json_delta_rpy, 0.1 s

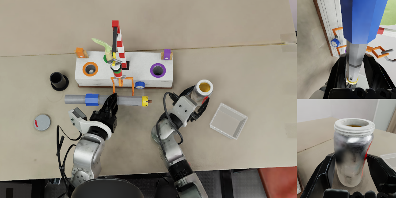R 356 -202 69, 73 -67 -11, -68 -73 -2, 48. L 312 40 145, 87 -28 -40, 41 -1 91, 26. Camera 79 -54 924, 29 0 -96, 1 -100 0

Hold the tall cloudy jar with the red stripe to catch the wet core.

{"right": {"position": {"x": -0.1, "y": 0.4, "z": 1.7}, "grip": 0.06}, "left": {"grip": 0.00}}
